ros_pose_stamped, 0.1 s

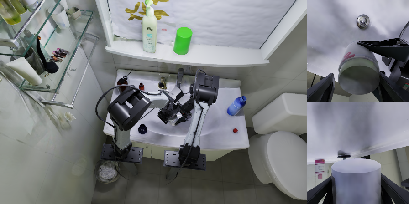R 245 -100 68, -51 65 -56, -82 -57 9, 62. L 232 -77 125, 7 -25 -97, 72 -66 22, 65. Camera -174 -3 1031, 48 3 -88, 10 -100 2
right_pose: {position: {x: 0.2453, y: -0.1004, z: 0.0685}, orientation: {x: -0.773, y: 0.429, z: 0.431, w: 0.182}}
right_gripper: {position: 0.0616}
left_pose: {position: {x: 0.2323, y: -0.0774, z: 0.1249}, orientation: {x: 0.910, y: 0.394, z: -0.016, w: 0.128}}
left_gripper: {position: 0.0653}

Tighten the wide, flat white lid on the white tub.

right_pose: {position: {x: 0.2451, y: -0.1004, z: 0.0684}, orientation: {x: -0.772, y: 0.429, z: 0.432, w: 0.182}}
right_gripper: {position: 0.0203}
left_pose: {position: {x: 0.2326, y: -0.0776, z: 0.1266}, orientation: {x: 0.910, y: 0.394, z: -0.015, w: 0.129}}
left_gripper: {position: 0.0589}
